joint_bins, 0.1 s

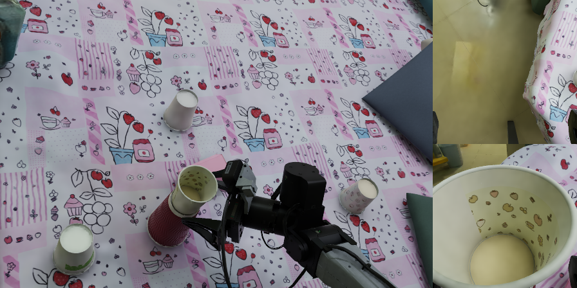R joints -14 52 19 -2 -47 -26, 270 -169 151, 71 58 -40, 63 -78 -3, 97. L joints 14 76 98 -84 6 10, 269 277 322, 46 1 -89, 3 -100 0, 98. Camera 76 199 846, 32 -53 -79, -50 -80 33

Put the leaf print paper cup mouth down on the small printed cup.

124 126 130 119 125 123 254 128 128 128 128 128 128 255
